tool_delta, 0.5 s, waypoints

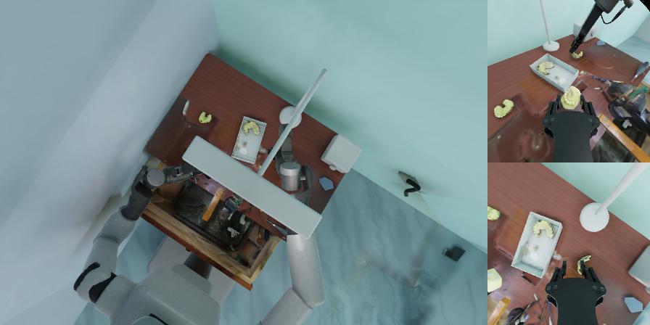R 131 1129 115, -4 91 42, 100 0 8, 34. L -87 1123 61, 82 53 23, 28 -2 -96, 49. Camera 1199, 0 100 6, 100 0 0

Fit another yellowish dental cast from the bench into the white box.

R480526495499495502500 L552473559493479507488
